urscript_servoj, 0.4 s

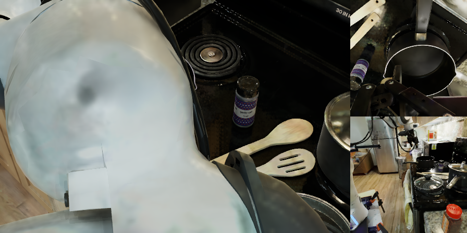R joints 31 10 -3 -106 -7 130 29, 595 299 241, 25 2 -97, -9 100 0, 88. Camera 28 8 832, 64 21 -74, 32 -95 0
servoj([0.5407, 0.1674, -0.0466, -1.8499, -0.1286, 2.2610, 0.5045])
rq_move(0)

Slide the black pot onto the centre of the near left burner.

halt
